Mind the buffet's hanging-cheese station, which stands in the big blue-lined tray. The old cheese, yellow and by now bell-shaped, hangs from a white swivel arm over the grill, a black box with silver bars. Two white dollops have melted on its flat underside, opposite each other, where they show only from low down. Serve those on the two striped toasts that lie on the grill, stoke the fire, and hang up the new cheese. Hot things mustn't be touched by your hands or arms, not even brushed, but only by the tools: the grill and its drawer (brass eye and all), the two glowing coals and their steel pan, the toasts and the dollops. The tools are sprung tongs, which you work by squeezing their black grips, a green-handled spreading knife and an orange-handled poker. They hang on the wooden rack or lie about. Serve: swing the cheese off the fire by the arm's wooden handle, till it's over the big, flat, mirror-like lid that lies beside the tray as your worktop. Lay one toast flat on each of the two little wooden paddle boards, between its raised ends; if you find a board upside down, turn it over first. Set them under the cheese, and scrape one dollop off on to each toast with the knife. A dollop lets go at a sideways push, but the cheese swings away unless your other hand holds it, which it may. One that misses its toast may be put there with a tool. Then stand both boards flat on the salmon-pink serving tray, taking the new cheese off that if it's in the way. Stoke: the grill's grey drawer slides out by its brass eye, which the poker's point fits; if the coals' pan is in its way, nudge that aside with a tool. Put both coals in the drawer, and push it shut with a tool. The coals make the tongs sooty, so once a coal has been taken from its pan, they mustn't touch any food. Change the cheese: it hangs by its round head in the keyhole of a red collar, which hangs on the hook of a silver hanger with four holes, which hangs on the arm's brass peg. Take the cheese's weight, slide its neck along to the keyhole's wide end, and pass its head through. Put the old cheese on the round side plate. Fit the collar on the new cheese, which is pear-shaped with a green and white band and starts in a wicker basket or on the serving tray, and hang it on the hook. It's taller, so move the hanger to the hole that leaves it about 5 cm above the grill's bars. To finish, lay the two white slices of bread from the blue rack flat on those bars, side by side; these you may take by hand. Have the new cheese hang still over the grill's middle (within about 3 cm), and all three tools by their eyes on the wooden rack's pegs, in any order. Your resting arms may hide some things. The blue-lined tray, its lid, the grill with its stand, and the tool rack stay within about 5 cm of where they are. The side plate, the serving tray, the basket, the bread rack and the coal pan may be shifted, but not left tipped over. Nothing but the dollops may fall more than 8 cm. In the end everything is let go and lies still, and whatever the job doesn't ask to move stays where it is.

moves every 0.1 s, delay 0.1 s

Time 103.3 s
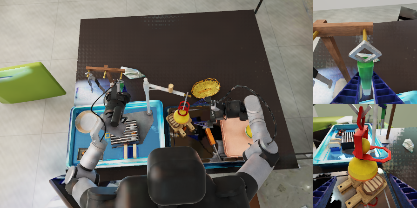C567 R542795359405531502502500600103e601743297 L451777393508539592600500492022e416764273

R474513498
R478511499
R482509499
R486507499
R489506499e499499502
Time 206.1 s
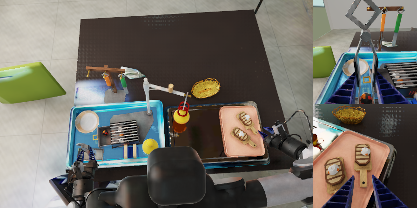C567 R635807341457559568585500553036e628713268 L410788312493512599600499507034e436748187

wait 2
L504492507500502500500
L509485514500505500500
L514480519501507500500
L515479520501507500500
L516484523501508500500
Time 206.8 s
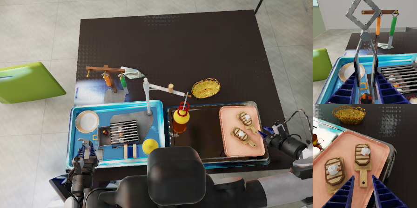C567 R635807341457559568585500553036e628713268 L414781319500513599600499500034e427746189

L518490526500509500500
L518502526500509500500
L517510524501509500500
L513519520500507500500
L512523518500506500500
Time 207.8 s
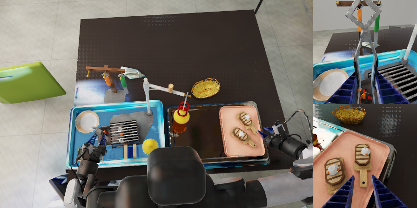C567 R635807341457559568585500553036e628713268 L424794333518513597598499482034e416756204

L501511500
L501509501
L501507501
L501504501
L501504501
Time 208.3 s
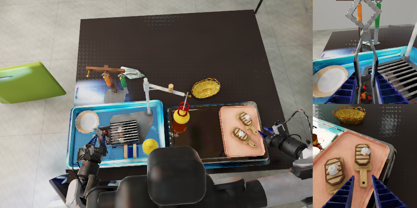C567 R635807341457559568585500553036e628713268 L424799333518513597598499482034e418759205

L501505501
L501506501
L501505501
L501502501501500500514
L501500501501500500507
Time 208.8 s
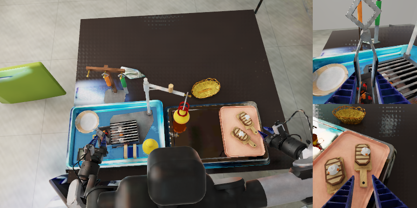C567 R635807341457559568585500553036e628713268 L424801333518513597598499482038e419760205

hold
hold
hold
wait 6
L501488500
L501476500
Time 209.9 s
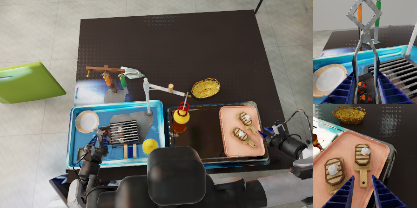C567 R635807341457559568585500553036e628713268 L424799334518512598598499482042e418759205

L500468499
L500467499
L491472499
L482478499499499500500
L472491498499497500494
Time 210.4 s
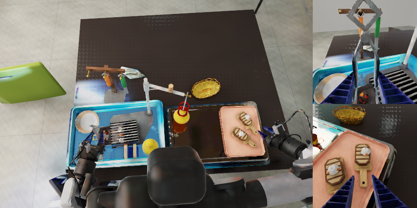C567 R635807341457559568585500553036e628713268 L420785334518512598598499482042e412752203

L468499498500497500494
L464506498499496500489
L465506499499495500489
L473510504500489500489
L481514508501483500489
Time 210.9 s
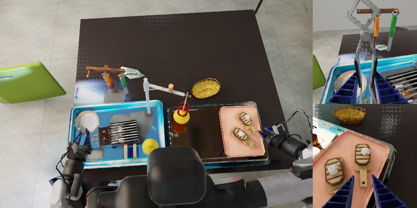C567 R635807341457559568585500553036e628713268 L404787334507513599600500493028e412752203

L493521507501487499489
L498525505500492499489
L502525502499496499494
L507521502500499499494
L513512502500500500494
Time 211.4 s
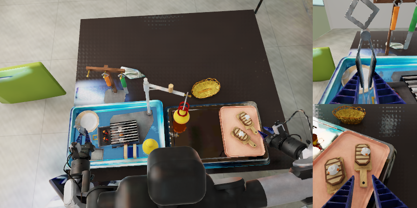C567 R635807341457559568585500553036e628713268 L403798336493512599600499507025e424762206

L517505502500500500504
L520500503
L521499503
L519499502
L516499501
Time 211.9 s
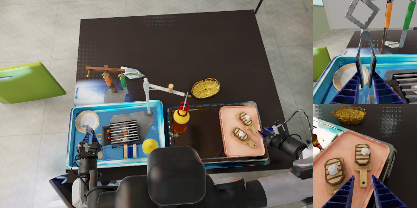C567 R635807341457559568585500553036e628713268 L412799337493512599600499507025e429765206

L512501501
L508501500
L507501500
L507500500
L507500500
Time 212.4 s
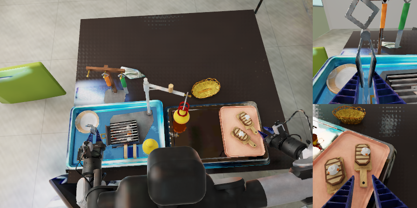C567 R635807341457559568585500553036e628713268 L416799338493512599600499507025e432766206

L507500500
L508501500
L508501500
L505501500
L502501499
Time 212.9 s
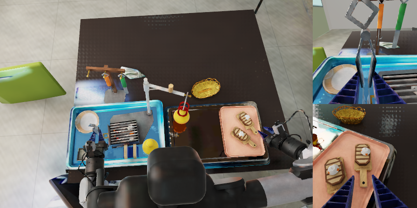C567 R635807341457559568585500553036e628713268 L418799338493512599600499507025e434767206

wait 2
L503501500
L506501500
L505500500
L505500500
L505500500
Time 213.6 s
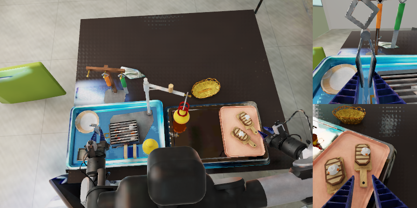C567 R635807341457559568585500553036e628713268 L420799338493512599600499507025e435767206

L505500500
L505501500
L506501500
L505501500
L506500500
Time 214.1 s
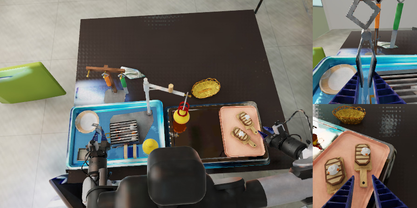C567 R635807341457559568585500553036e628713268 L422799339493512599600500508025e436768206

L507500500
L506501500
L504501500
L503500500
L503500500
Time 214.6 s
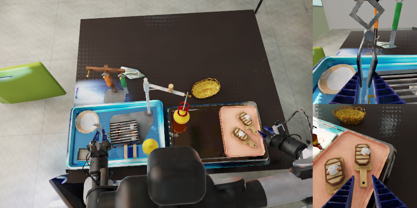C567 R635807341457559568585500553036e628713268 L423799339492512599600500508025e436767206

L503501500
L503501500
L503500500
L503500500
L503501500
L503501500
L503500500
L503500500
L503501500
L503501500
L503500500
L503500500
L503501500
L503501500
L503500500
L503501500
L503501500
L503500500
L503501500
L502501500
L502500500
L502500500
L496494499
L490488498
L490477499
L495469501
L497474514500501500500
L496484525500502499500
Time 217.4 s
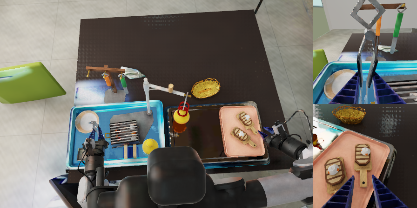C567 R635807341457559568585500553036e628713268 L419788340493513599600499507025e426764207

L495492533500503500500
L495498534500503500500
L494500534500503500500
L494500535500503500500
L494500535500503500500
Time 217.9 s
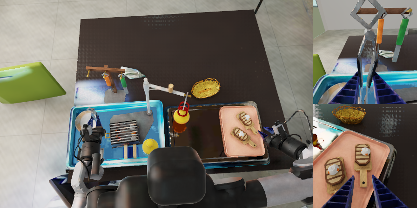C567 R635807341457559568585500553036e628713268 L416786358498512599600499502025e413765222

L494500535
L493500535500503500500
L494500534500503500500
L493500534500503500500
L495499534
